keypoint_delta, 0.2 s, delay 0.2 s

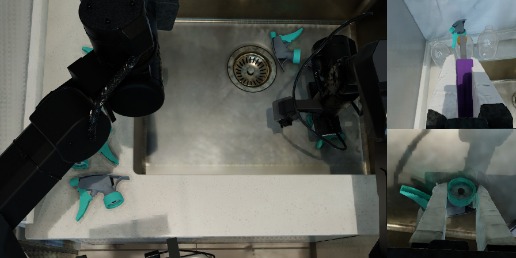R 313 1042 302, 2 100 -1, -13 1 99, 31. L -51 549 345, -9 31 94, 97 23 2, 16. Camera 1063, 5 97 25, 100 -5 0

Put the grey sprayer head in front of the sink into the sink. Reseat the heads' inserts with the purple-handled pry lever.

R500500500498500513502500487 L499500501482497500513505500
